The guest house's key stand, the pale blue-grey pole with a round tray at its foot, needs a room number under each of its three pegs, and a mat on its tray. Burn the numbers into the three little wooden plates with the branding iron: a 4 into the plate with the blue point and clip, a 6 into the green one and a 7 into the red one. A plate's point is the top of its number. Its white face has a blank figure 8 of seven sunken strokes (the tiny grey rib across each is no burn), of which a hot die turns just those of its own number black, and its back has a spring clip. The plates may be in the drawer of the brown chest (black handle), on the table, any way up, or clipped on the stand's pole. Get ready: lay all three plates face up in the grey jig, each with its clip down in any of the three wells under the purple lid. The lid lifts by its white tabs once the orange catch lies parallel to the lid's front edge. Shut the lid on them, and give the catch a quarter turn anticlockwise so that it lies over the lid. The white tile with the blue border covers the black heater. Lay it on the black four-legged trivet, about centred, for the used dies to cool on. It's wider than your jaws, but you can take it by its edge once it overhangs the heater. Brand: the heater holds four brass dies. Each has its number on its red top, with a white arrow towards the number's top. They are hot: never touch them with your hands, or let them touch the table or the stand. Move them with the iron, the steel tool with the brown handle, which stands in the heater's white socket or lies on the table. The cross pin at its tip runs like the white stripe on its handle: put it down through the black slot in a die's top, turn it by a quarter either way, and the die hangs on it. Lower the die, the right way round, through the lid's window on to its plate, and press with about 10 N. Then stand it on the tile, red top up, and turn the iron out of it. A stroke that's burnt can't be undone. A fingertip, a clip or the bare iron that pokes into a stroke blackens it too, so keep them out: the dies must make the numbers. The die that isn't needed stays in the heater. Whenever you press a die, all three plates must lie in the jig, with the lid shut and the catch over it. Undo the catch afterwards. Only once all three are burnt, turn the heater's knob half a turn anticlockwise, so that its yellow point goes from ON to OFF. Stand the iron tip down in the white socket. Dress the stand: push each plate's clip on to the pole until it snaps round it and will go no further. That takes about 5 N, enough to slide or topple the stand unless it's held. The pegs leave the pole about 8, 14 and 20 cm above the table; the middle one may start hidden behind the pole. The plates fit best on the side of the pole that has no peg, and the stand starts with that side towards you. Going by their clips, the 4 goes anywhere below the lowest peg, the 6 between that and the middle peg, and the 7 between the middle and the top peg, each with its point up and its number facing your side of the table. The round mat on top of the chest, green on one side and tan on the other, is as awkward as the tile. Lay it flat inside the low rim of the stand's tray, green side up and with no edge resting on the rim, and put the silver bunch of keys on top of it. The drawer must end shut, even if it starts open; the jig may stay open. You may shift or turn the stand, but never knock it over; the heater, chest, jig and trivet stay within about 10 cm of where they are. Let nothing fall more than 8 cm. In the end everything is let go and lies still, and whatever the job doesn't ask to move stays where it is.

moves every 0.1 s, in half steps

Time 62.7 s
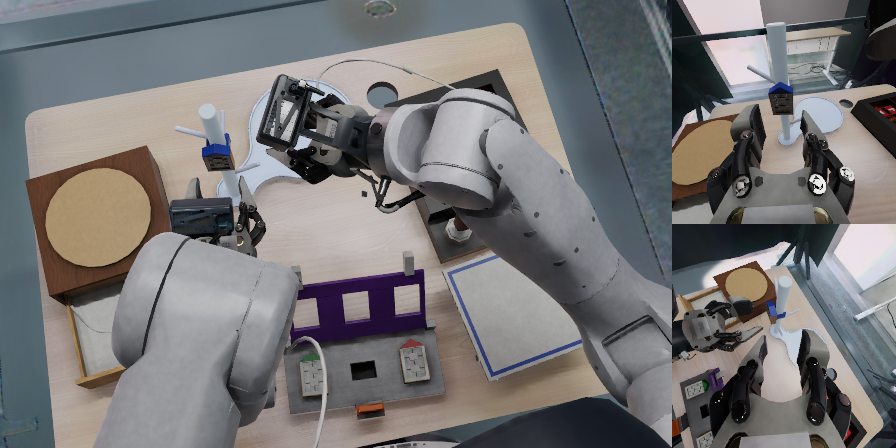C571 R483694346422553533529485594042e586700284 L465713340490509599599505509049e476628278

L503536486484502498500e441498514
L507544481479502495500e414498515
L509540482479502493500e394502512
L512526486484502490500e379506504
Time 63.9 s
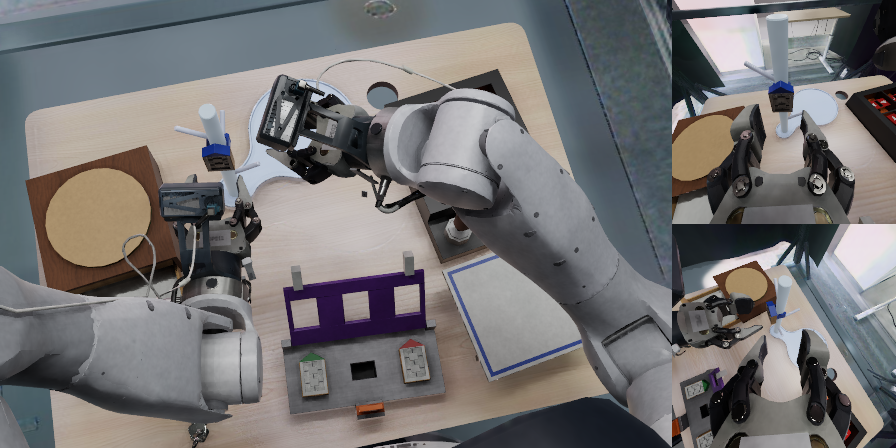C571 R483694346422553533529485594042e586700284 L464712340494521598600501506049e427632275

hold
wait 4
R487498503498502500500 L501500502506500500500
R476498506494502500500 L500502502510500501500
R454494511487504501500 L497504503516500500500
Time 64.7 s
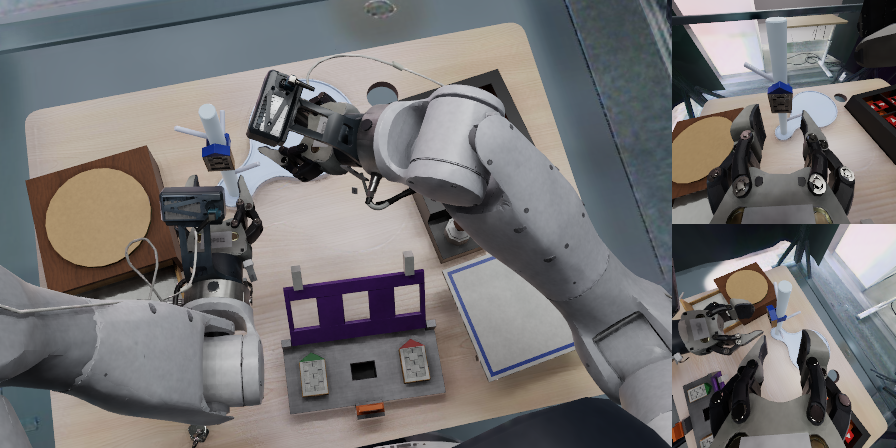C571 R480695347423555532531488594042e582699285 L465712340495516599600500505049e426635274

R442492516484506500500 L499504506522500502500e485560494
R436494517485506500500 L495508505524500502500e448594470
R444500517487506501500 L491508504521498499500
R466502510492502500500 L485510502511494499500
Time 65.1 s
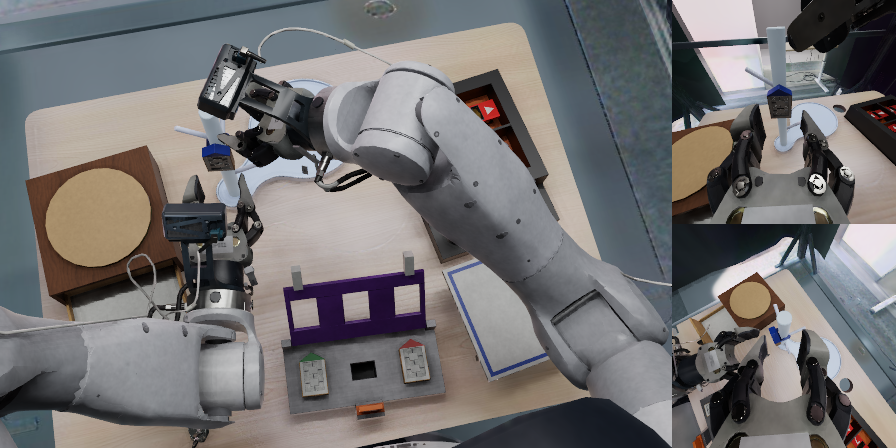C571 R469694350424557530535498594042e572695289 L465713341496501600600500504049e420650270

R475506508 L493506502513498499500
R477510511498500500500 L497500503516500500500e479558470
R476512506 L491508502512496501500
R482508506 L493506502508496500500
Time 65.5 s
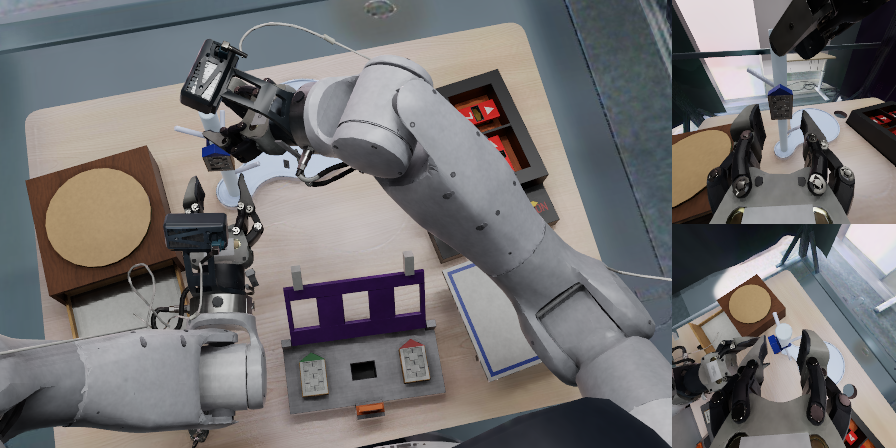C571 R464696352424558529535499594042e568694290 L464713341495491600600500505049e417659266

R486506505 L495502503508498500500
R488506505 L495502503508500500500
R488506505 L495502503506500500500
R489508503 L495500503506498500500e491528479
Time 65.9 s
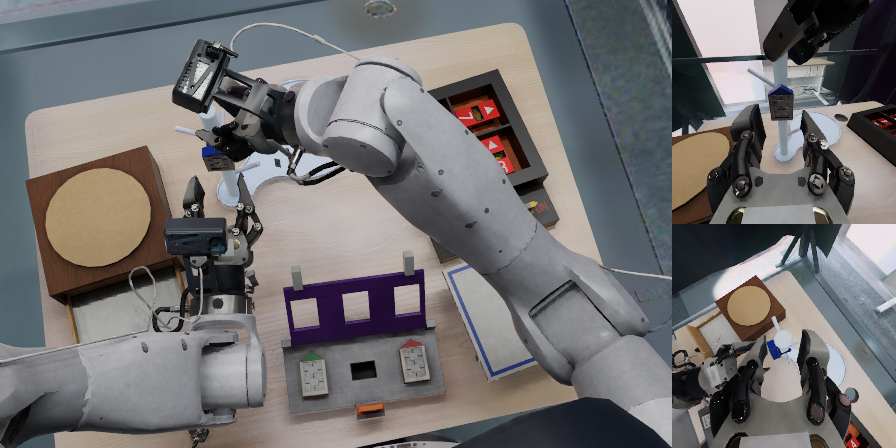C571 R462698353424558529535499594042e566693290 L465713342496486599600500504049e416663264

R489506503 L496500501508498500500e489532477
R489504503 L492506500
R493502502500502502460 L496504501
R498500500500502502460
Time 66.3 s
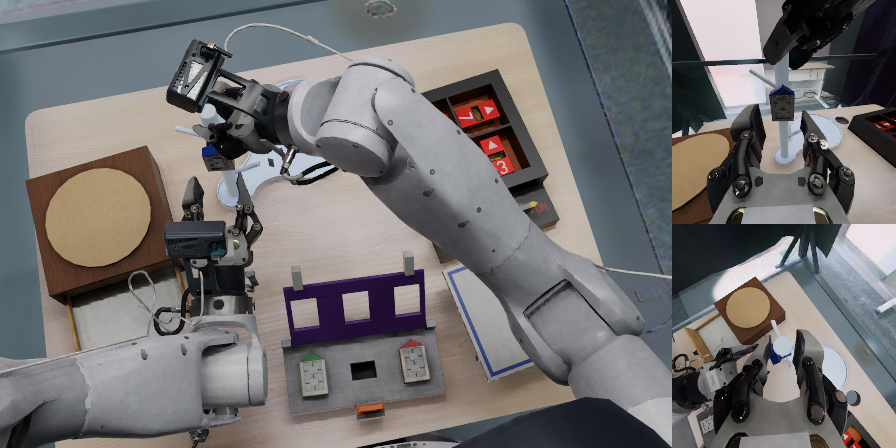C571 R461699354424558529535499594029e565693290 L464713342495483598600500505049e415667261

R500500500500500500472
R500498500500500500479
R500498500500500500479
R500498500500500500479
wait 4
L499498510
L499498518
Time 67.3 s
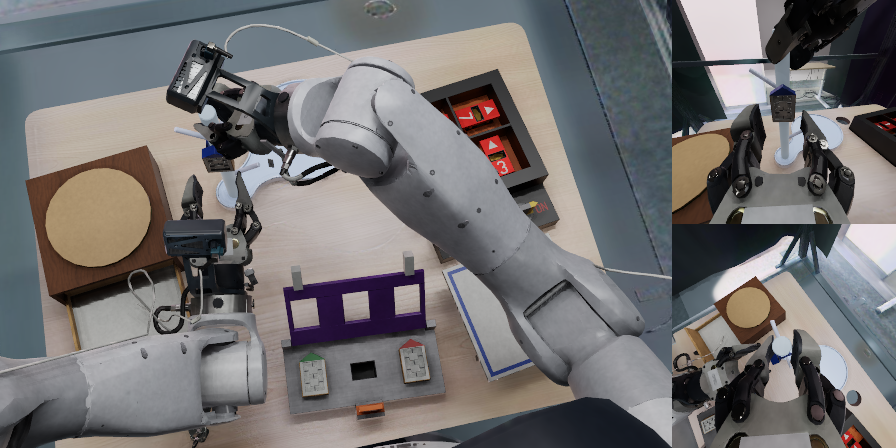C571 R461699353424558529535499594022e565693290 L463714343495484598600500505049e415667261

L499496520
L500496515e495512488
L500496515e492516483
L491502512
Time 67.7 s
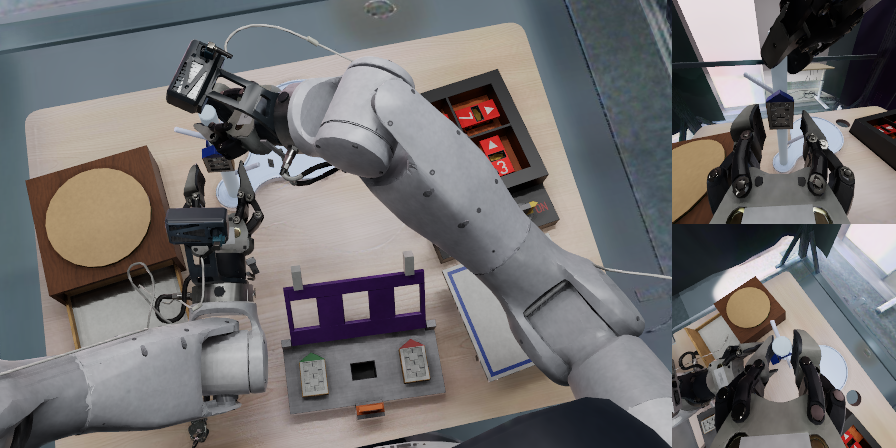C571 R461699353424558529535499594022e565693290 L464713346496483598600500505049e415669260

L495500513
L497500514
L499498510502502500460
L501496504502502500460e498506493
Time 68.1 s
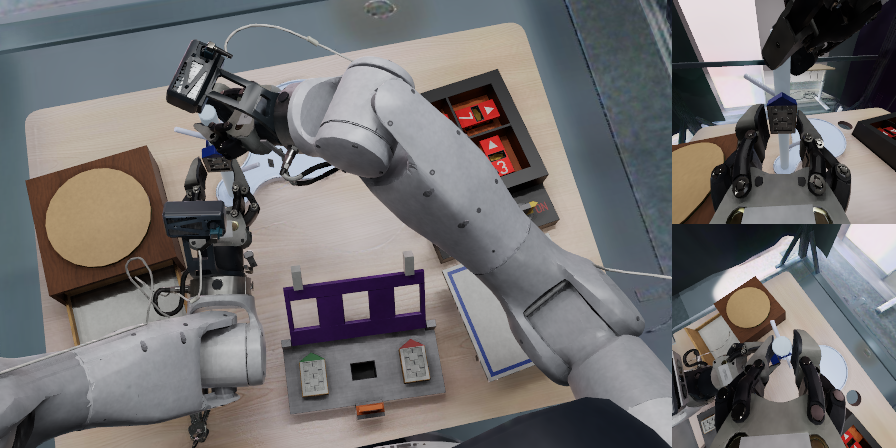C571 R461699353424558529536499593022e565693290 L463713348496483598600500504037e416669260

L500500502500500502464e496508493
L498500500500498500465
L500500500500500500465
hold
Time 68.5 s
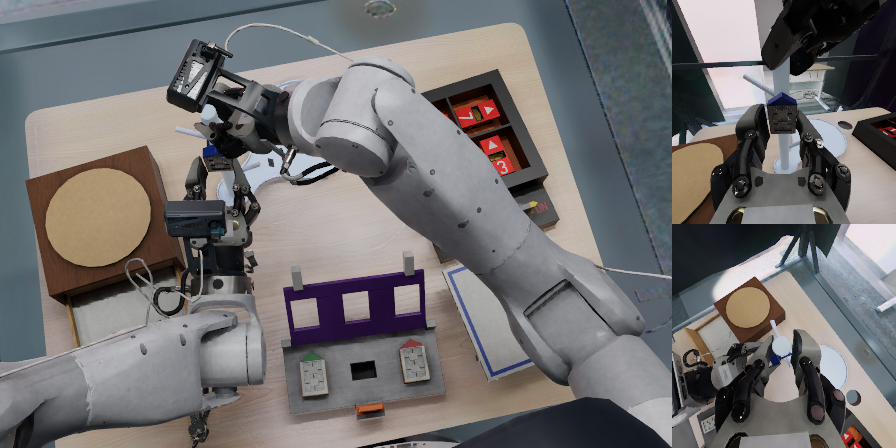C571 R461699353424558529536499593022e565693290 L464713348496482598600500505037e415670259

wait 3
R500502500
R500504500
R500508500 L499500496
R500510500 L500500492
R502510500 L502500486e488514481
R502508500 L503500482e487518476
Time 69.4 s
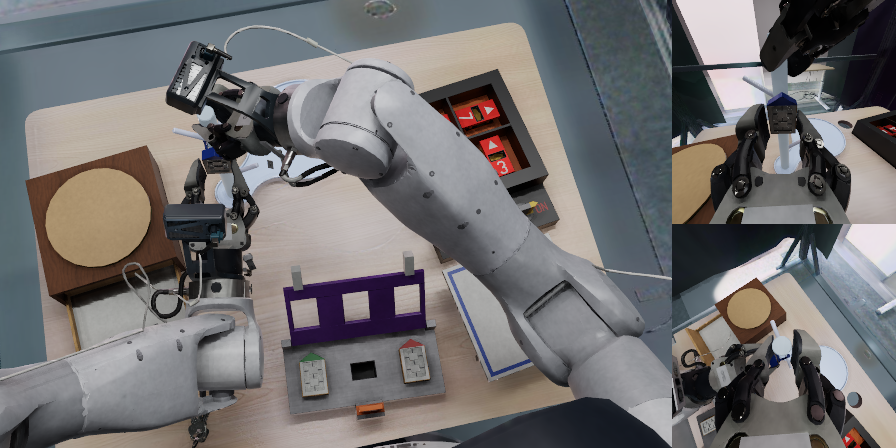C571 R460699353423557529535499594022e565693289 L463713346496482598600501504037e414671258

R504508501 L501502482
R503508503 L502502486
R503508503 L502500486
R503508503 L502500486
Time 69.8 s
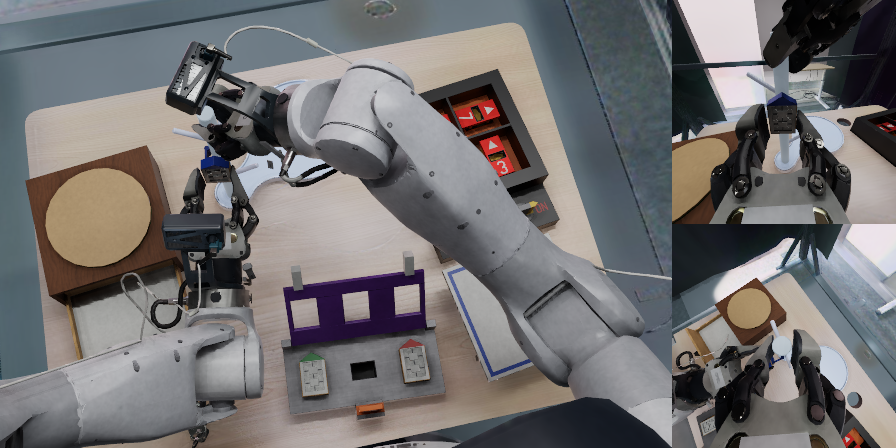C571 R460699353423557529535499594022e565693289 L463713344496483598600501504037e412672256

R503508503 L504500484
R503508503 L502500490e494514484
R504508501 Le495512486
R504506501 L496502499
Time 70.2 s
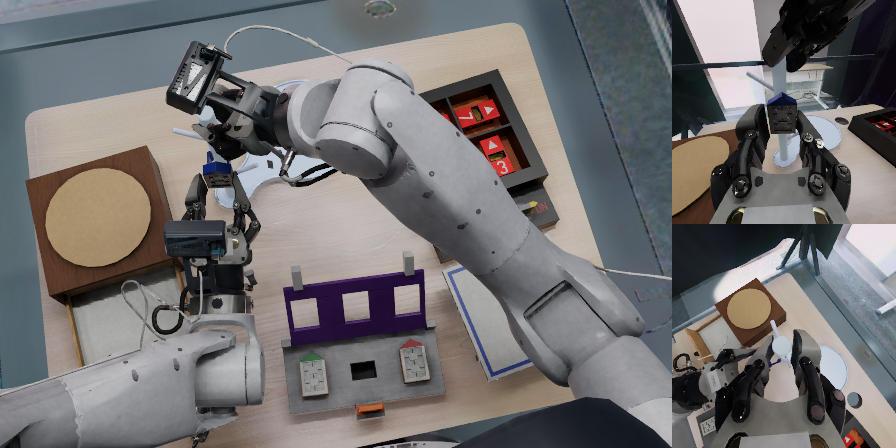C571 R460699353423557529535499594022e565693289 L464713342496482598600501504037e412673254

R502506500
R502506500
R504506501
R504506501
R502506500
R502506500
R504506501
R504506501
R502506500
R502506500
R502504500500500498523
R502500500500500498523
R502500500498500500519 L501498496492498500490
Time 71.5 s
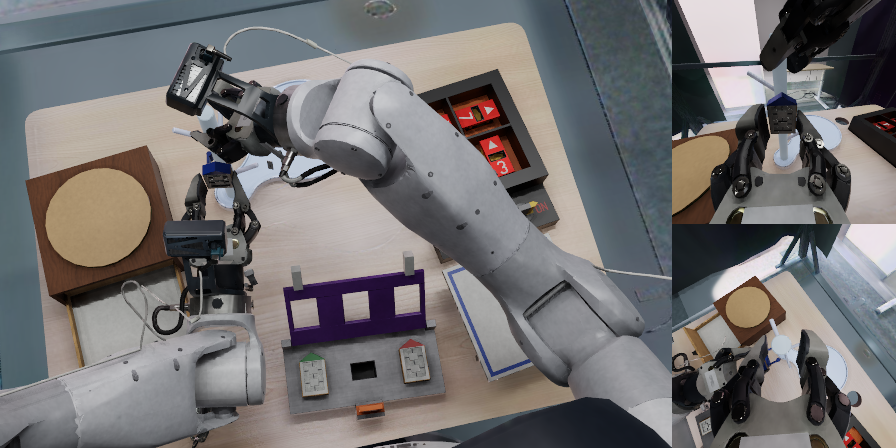C571 R460700353424558529535499594040e565693289 L464713342496483598600500504037e412673254

L501498494484498498490
L504490491474500497490
R500496500 L505488487466500497490
R511484497 L508484484466500497490
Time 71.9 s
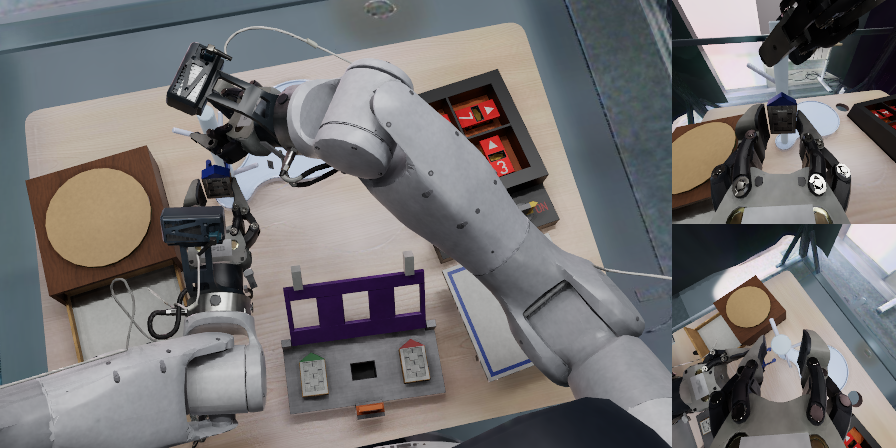C571 R461700353424558529535500594043e566693290 L463714339493506600600500507037e407664254

R520474493 L510484484466500497490
R538464487 L514480487467502502490
R550458482500500498500 L512482486467502502490e511394536
R536470489 L510482492481502501490
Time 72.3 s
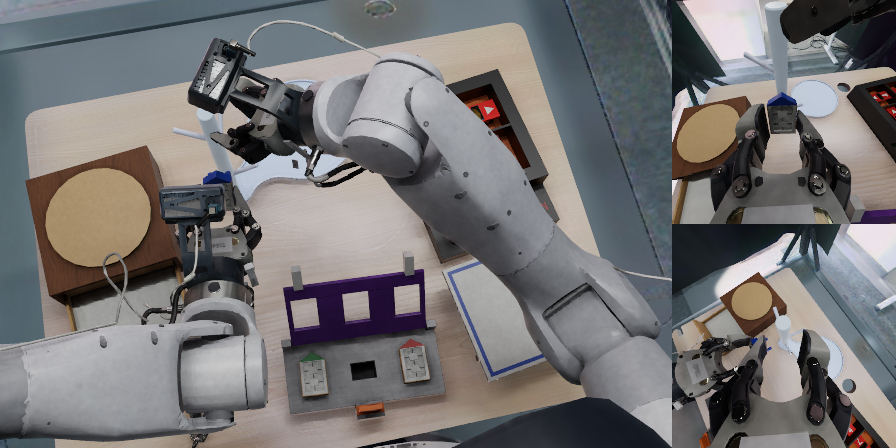C571 R468693350424559528535499594043e570694290 L465712336492530595600501508037e408646262

R539480485500502498500 L507484496485502500490
R556490475499502496500 L504496491477500500490
R562488475499502496500 L504488493477498500490e521424516
R563492473497502495500e562498499 L509488490480500499490e527424517
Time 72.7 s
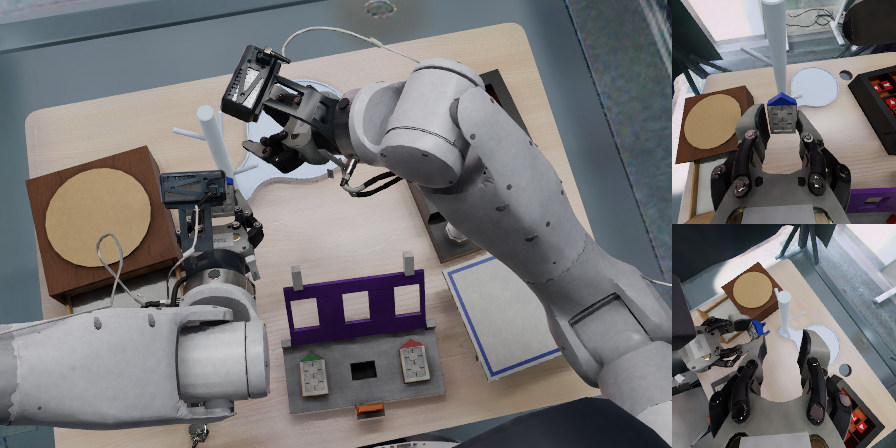C571 R477691346427562529536499593043e576695289 L465712334491544589600501510037e409636263

R563494471497502495500e570492501 L514488487481502501490
R570498470500502492500 L513492483479500501490
R543498478 L511492488485500500490e525448508
R544498480499500496500 L521492483488500499490e536446513
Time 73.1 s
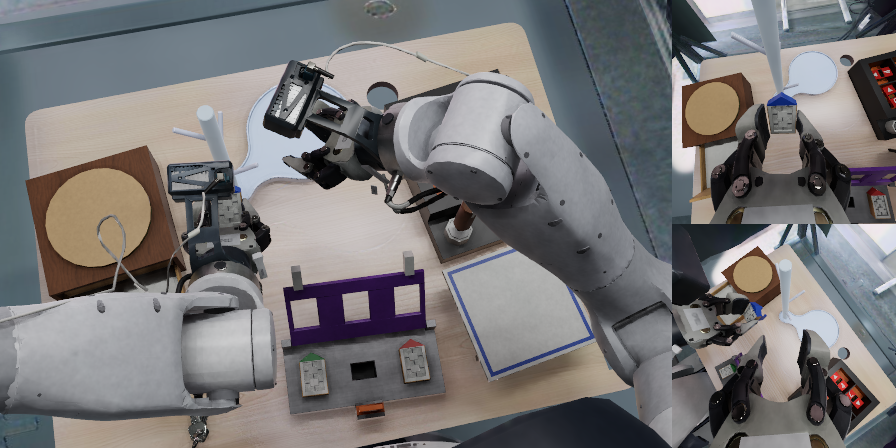C571 R490691340430565528536499593043e589694288 L468711330491558581599502510037e414625265

R559498472495502495500e570476499 L528496470483500502490
R569494472498504493500e583468497 L536498464480500499490
R548498483502502492500 L528496478486500498490e533460508
R543498478500500494500 L534498473486500498490e547454512
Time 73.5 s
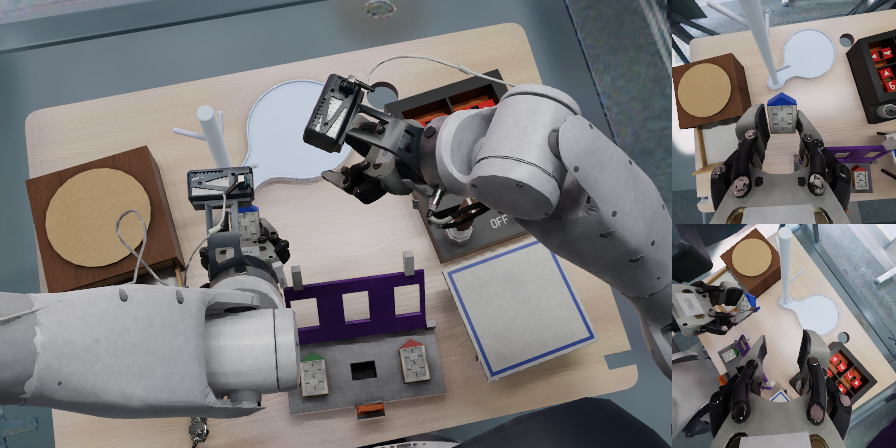C571 R501690335433569528538500593044e601690287 L474712323490568572599502511037e420618267

R557498471497500495500e564474485 L539500460482500499490
R569496472498502493500e577464480 L549502453480500499490
R548498483500502494500 L537498468488502499490e546464507
R542498480499502496500 L539502469488502499490e556456508
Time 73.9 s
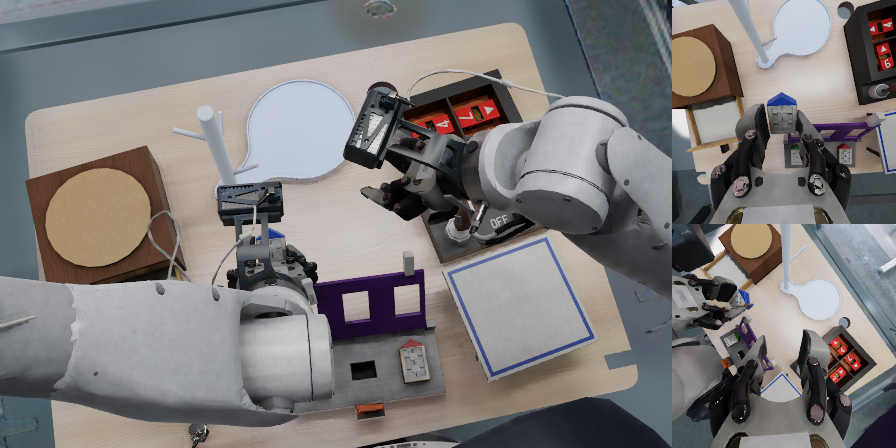C571 R512690330436572527538500592044e613685283 L482713315491577563599502512037e428612270

R557496471498502493500e562466475 L537506460483500502490
R570498470498502491500e574454467 L549506455482500499490
R548498483 L534502473488500497490e549466500
R546498481499502496500 L533510475490500498490e560464501
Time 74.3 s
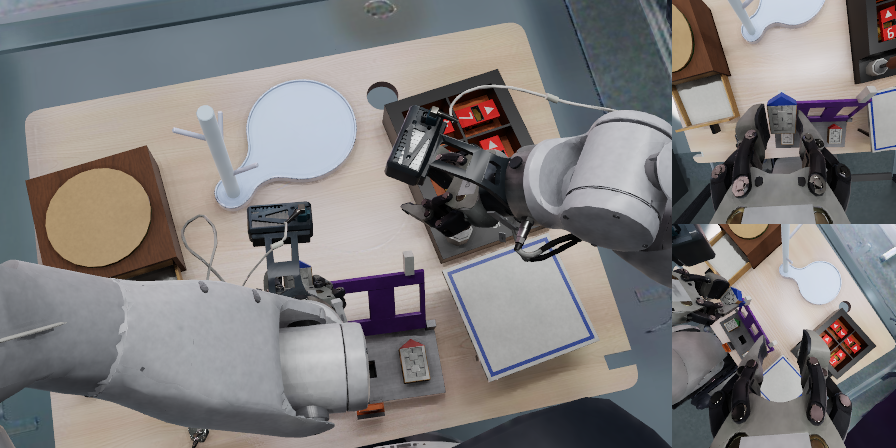C571 R523690325439575526539500592044e624679278 L490715306492585553599502512037e438607271

R556496473497502495500e560456460 L528518470489498501490
R567496472500502492500e569442449 L538526462488500499490
R548500483501502494500 L531518477492500498490e553484501
R547500479500502494500 L529528476494500499490e563486504
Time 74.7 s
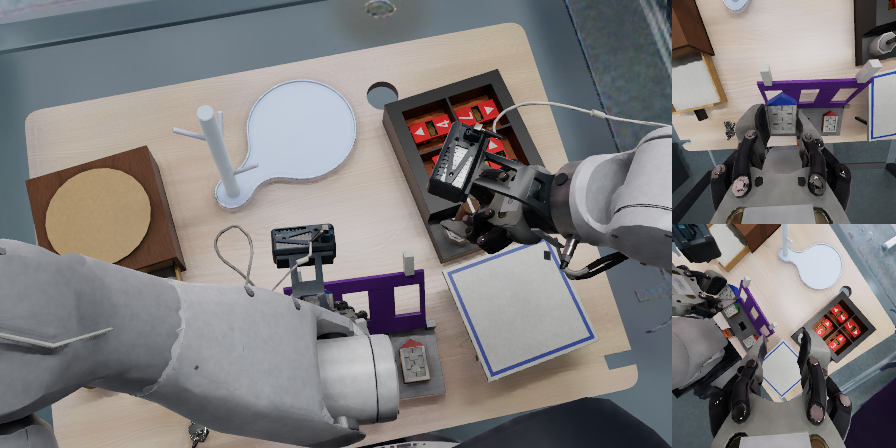C571 R533689321442577526540500591044e633671271 L496719299492589546599502513037e446606273

R559500472496502491500 L527536476498500500490
R567498472498502491500 L531548467496500499490
R541500484 L520534476
R541508484497502489500 L520536478496500499490e537520509
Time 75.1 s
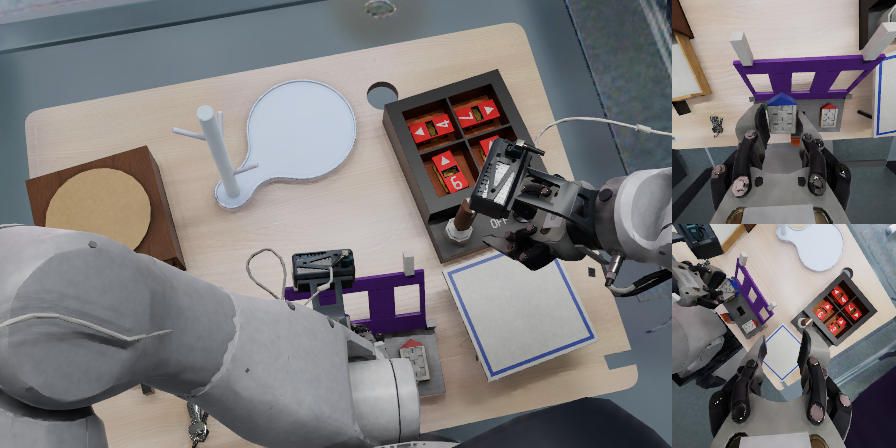C571 R544689316446580525542499591044e641661260 L501726294493590544599502512037e455609275

R548512475493502486500 L525548475e540536514
R557512477494502484500 L529558466496500499490
R537508485497502489500 L519540476
R539516485494502484500 L520538478499500498490
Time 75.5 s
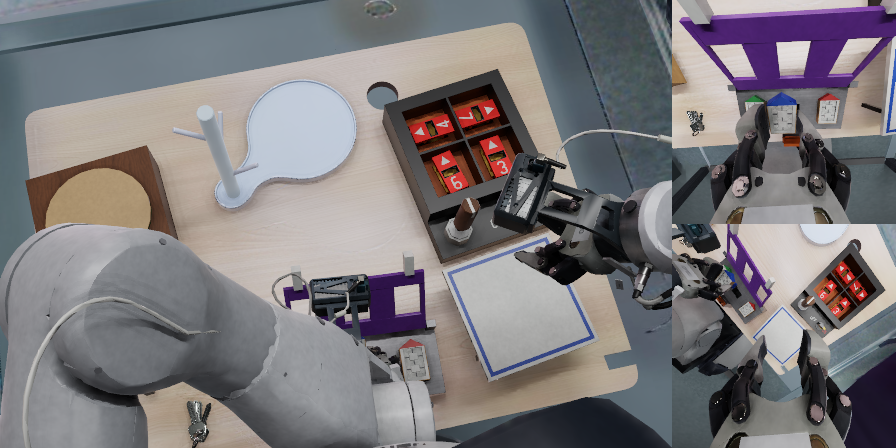C571 R553691312454586522542499591044e645653254 L506735288494591541599501513037e462617278

R552526476487502476500 L525548475499500498490e508566517
R544522480488504481500 L524548471e500572516
R547518479489504479500 L512526485
R558522474487504472500 L507506498
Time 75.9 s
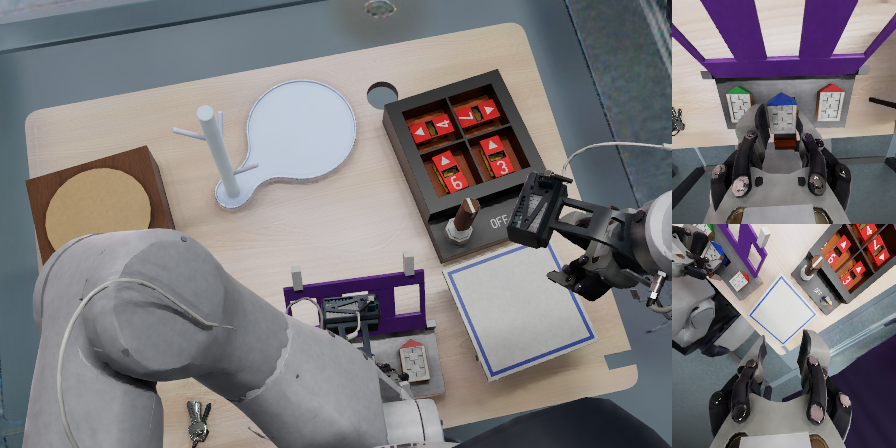C571 R565697307472595514544500590044e645652253 L510742284494591540599500513037e463628281

R542516480491502479500 L501500502
R538510481492502483500 Le483516504
R545510478489504479500 Le481518503
R543510478489502479500
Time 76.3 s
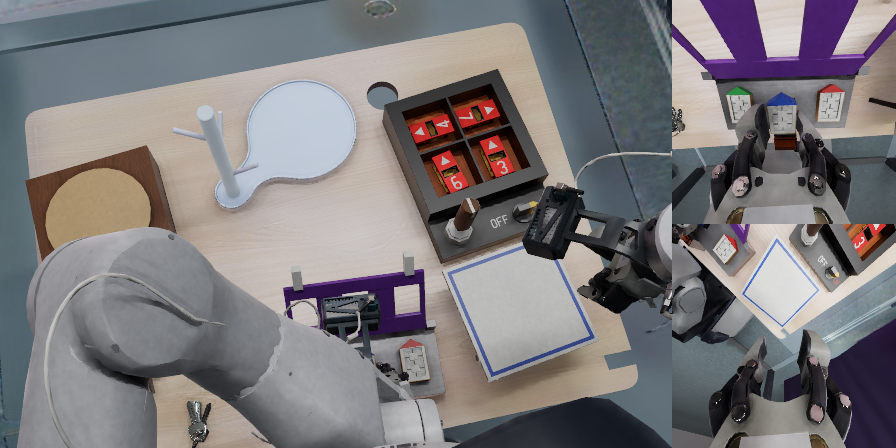C571 R573699303484598509546499589044e645646251 L510743284494591541599500513037e461630281

R532510481490500481500e493416494
R527508484491502485500e492422492
R526506488493502488500
R521504491496500491500
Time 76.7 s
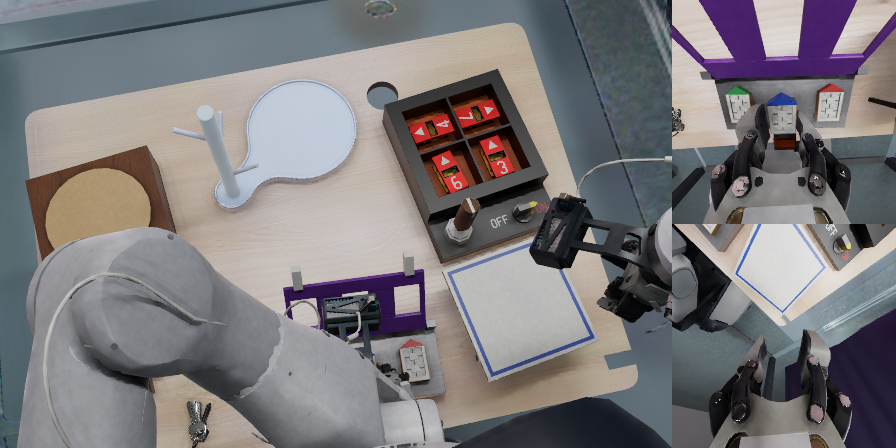C571 R579700300494600504547499588044e644633250 L510742284495591541599500513037e461630281

R517504492496500493500e488446491
R515504491496502493500e482432489 Le489506501
R518504492496502491500 Le489508501
R515504491497500495500
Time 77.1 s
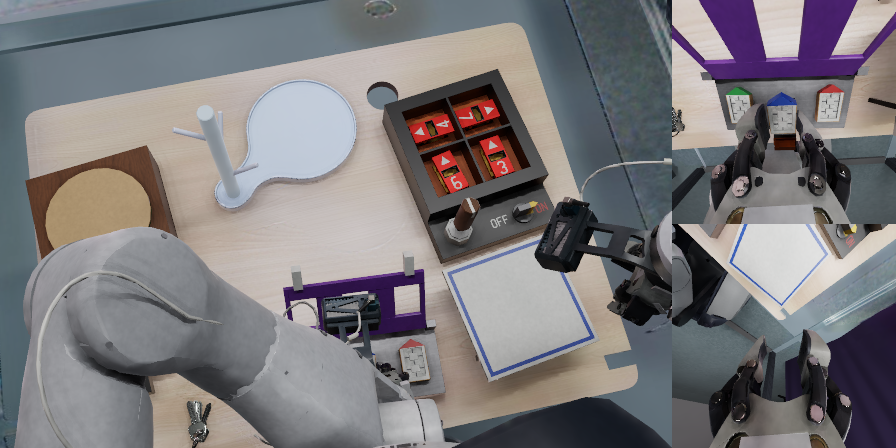C571 R582700299499600502548499588044e642624248 L510742284495591541599500513037e460631281

R513504491497500495500e482448491
R508502494e473434491
R507502496
R503502497
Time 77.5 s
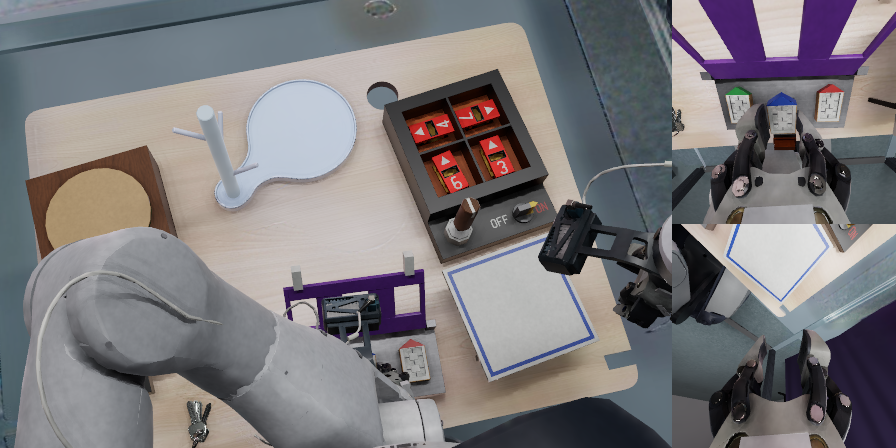C571 R583700298501600501548499588044e639617247 L510742284495591541599500513037e460631281

hold
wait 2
L503502503
L505504505499502498490
L504506501
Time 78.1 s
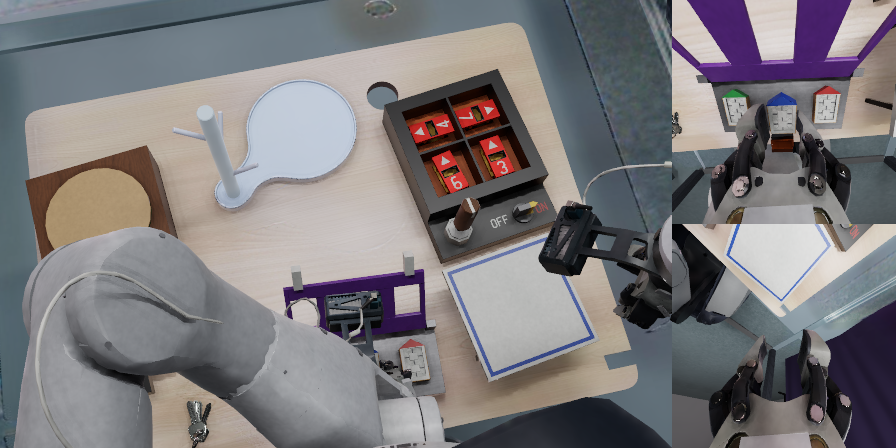C571 R583701298501600501548499588044e639617247 L511743285496591541599499512037e460631281

L497508497
L497508495
L498506493
L500504494
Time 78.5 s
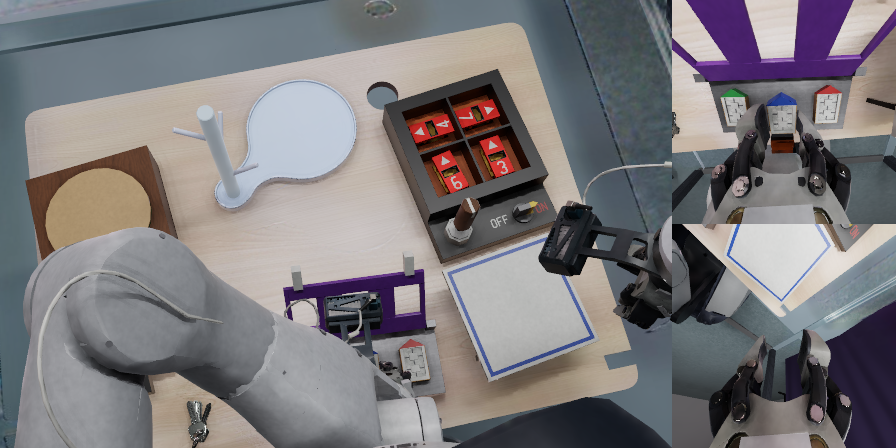C571 R583701298501600501548499588044e639617247 L511744285496591541599499512037e459632281

L498504491496500501490
L500506494487500501490
L498508500482500499490
L499508504476498496490
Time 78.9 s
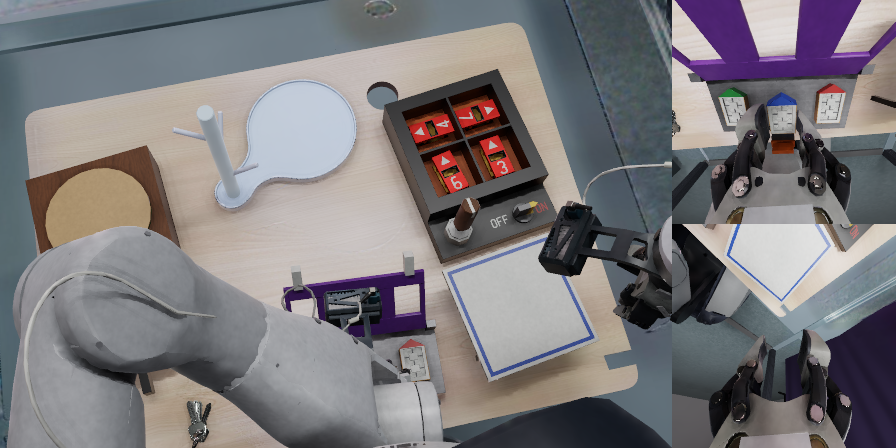C571 R583701298501600501548499588044e639617247 L511745285497595532599500511037e458631281

L499508506474498496490
L499504504484498498490e505474497
Le517474496
hold
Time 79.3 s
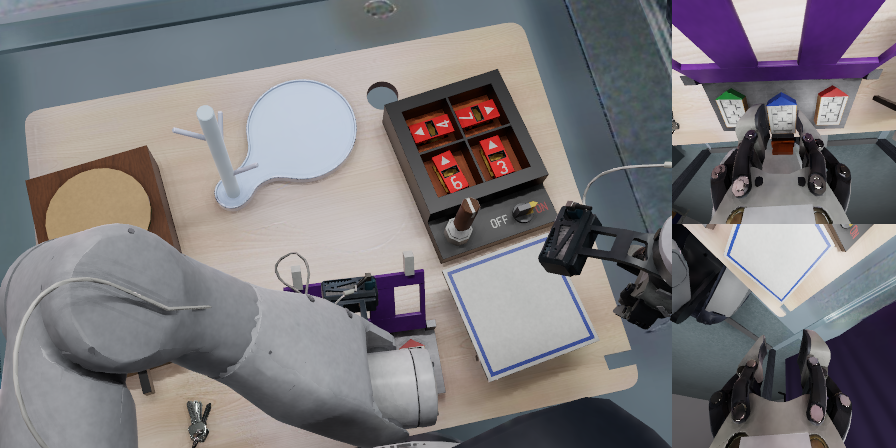C571 R583701298501600501548499588044e639617247 L510746285498597523599499512037e457629281

hold
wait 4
L500506500498500500490
L500512502494500499490
L500510502
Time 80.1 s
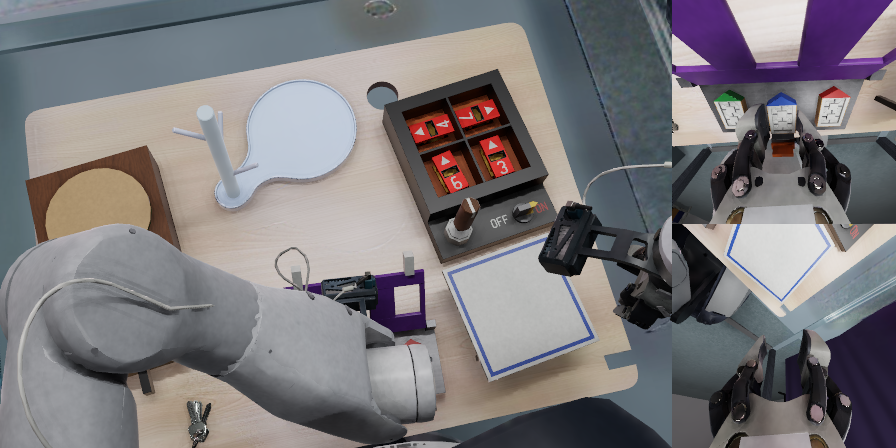C571 R583701298501600501548499588044e639617247 L510747285498598521599499512036e457629281

L500510502e513492499
L500512502496500499490e515492500
L499512504494502500490
L499510504
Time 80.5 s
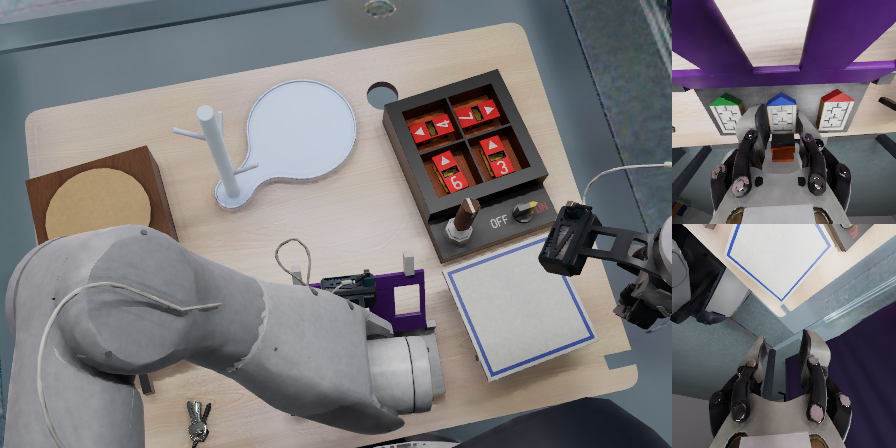C571 R583701298501600501548499588044e639617247 L510749286499598517599499512036e458628281

L499504504
hold
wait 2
L500502500500500500514
L500502500500500500514
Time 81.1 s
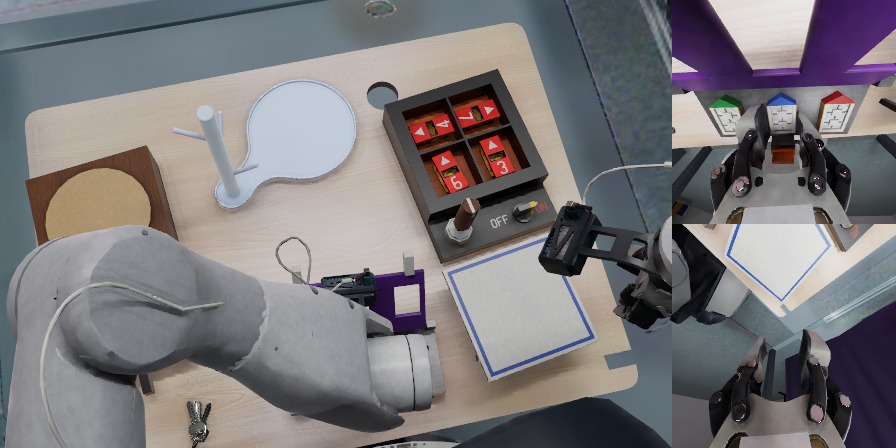C571 R583701298501600501548499588044e639617247 L510749286499598517599499512042e459629281

L500502500500500500511
hold
hold
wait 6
L498486500
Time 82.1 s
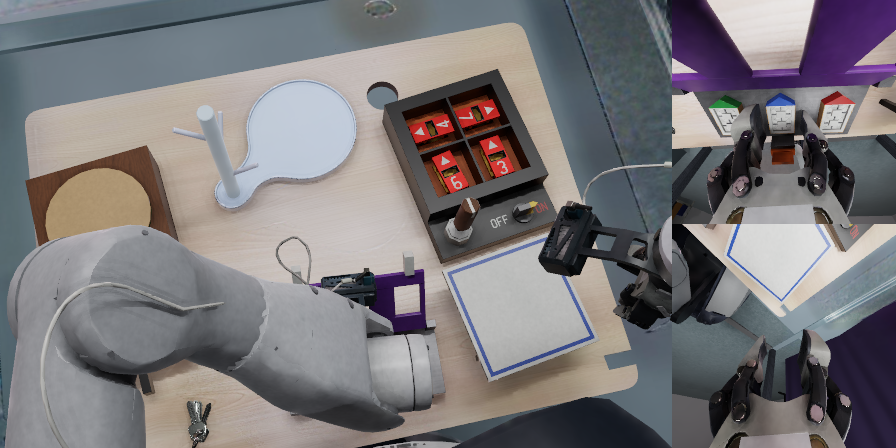C571 R583701298501600501548499588044e639617247 L510749286499598517599499512048e459629281

L498472500
L499454506500506500500
L499444510500514502500
L497450518497526503491e511434482
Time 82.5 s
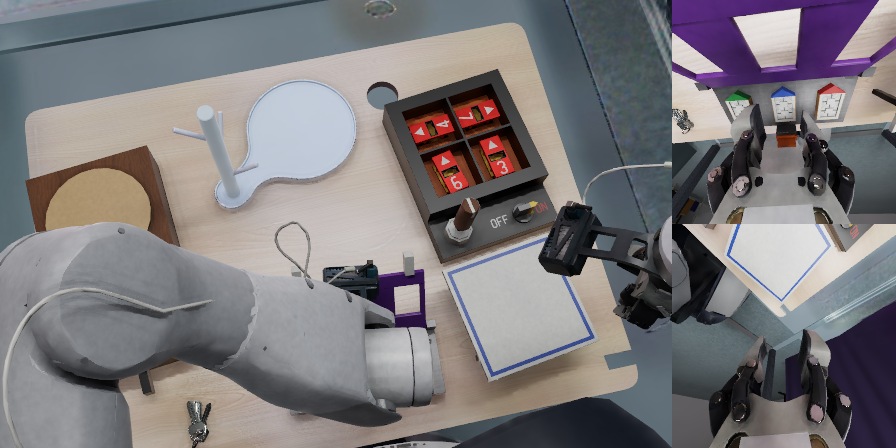C571 R583701298501600501548499588044e639617247 L510743286498599516600501507048e457623280

L497460522497534505491e521436481
L489464528498536508488
L491466529499536506492
L491466529499536504494
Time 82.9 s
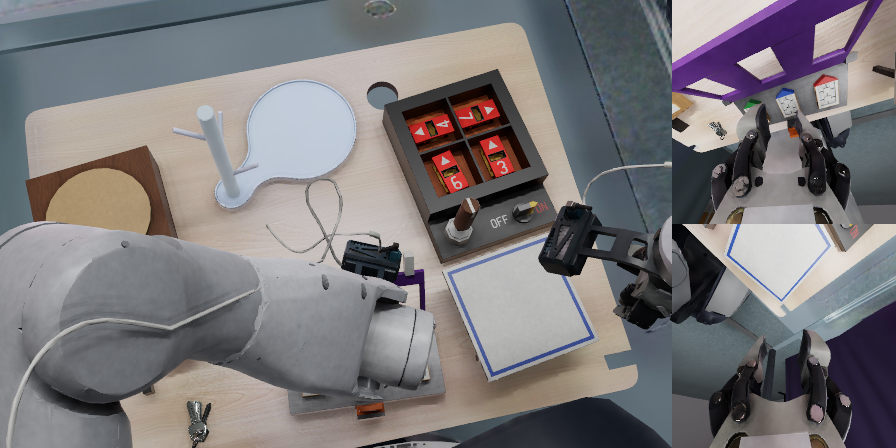C571 R583701298501600501548499588044e639617247 L509736290499599513598503480034e460612276

L491468529497536505500
L488470532497536505495
L489472534499536504495
L487474536499536504491
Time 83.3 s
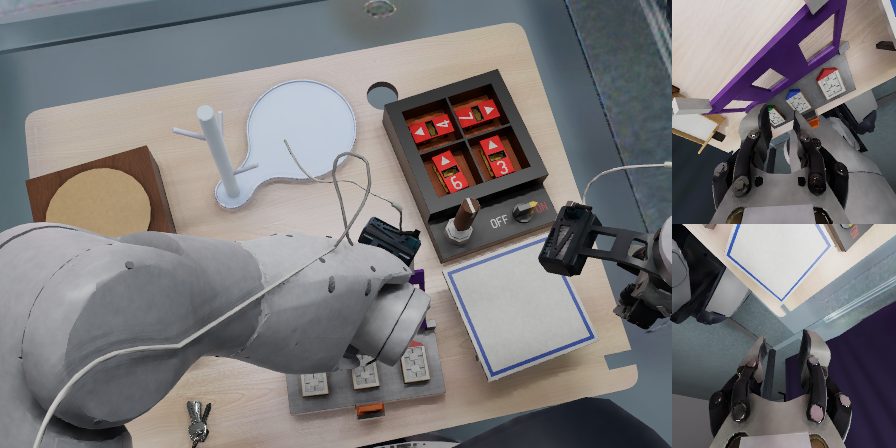C571 R583701298501600501548499588044e639617247 L507730295500600509587504450027e462605273

L487478536497536503493e493488494
L486480538497536503489e488494497
L489480536497534503492
L489480536497534503492
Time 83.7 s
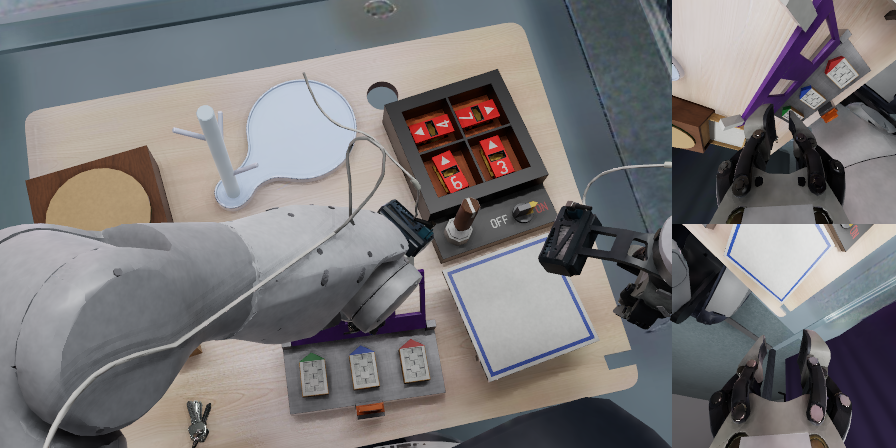C571 R583701298501600501548499588044e639617247 L505727300500600506572504430016e462603272

L488478538498536501495
L486482538498536501500e487502501
L486484538498536501500e484506504
L491492535496534499500
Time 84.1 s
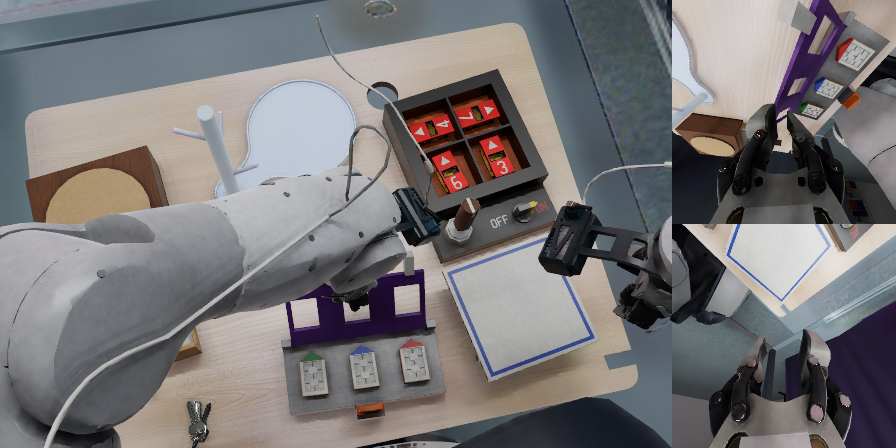C571 R583701298501600501548499588044e639617247 L503723308500600503546503411012e460603272

L491496535496534501500
L487504534496536501489
L489510534498536500489
L491520527498530500500
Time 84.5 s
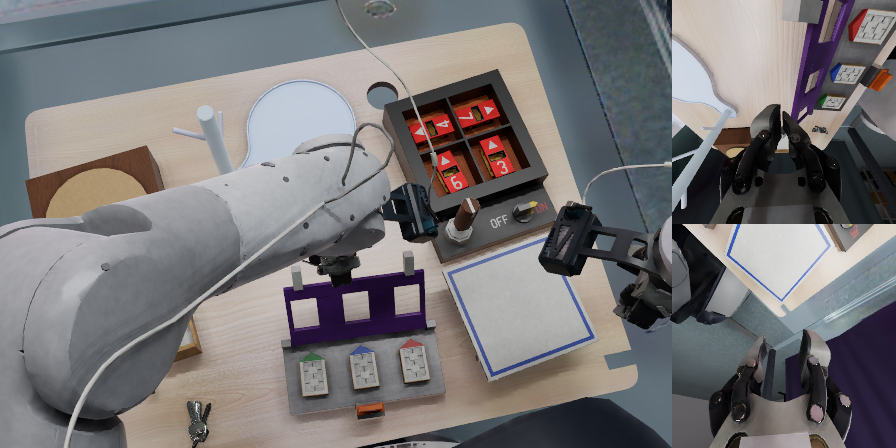C571 R583701298501600501548499588044e639617247 L500725314500600501521501402000e460607274

L495528519498524500500e489536518
L499534496498512500500e488532515
L507534473
L512508452
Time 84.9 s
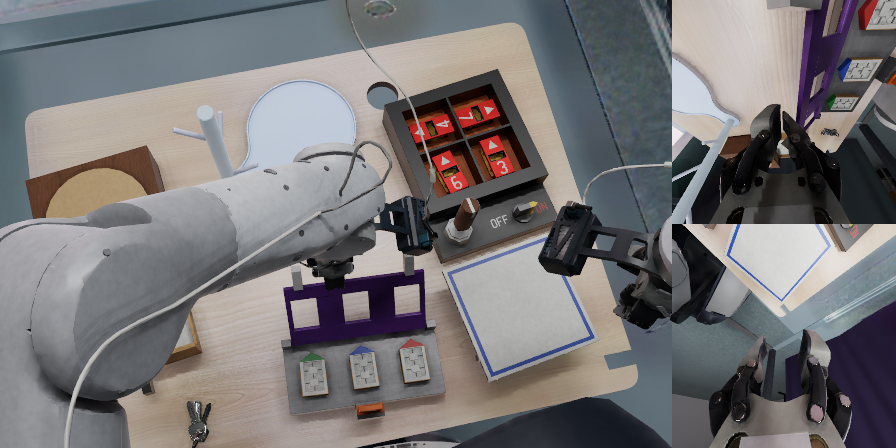C571 R583701298501600501548499588044e639617247 L499731313500600500513500401000e459611276

L511482439
L512472435
L514478429
L515488423
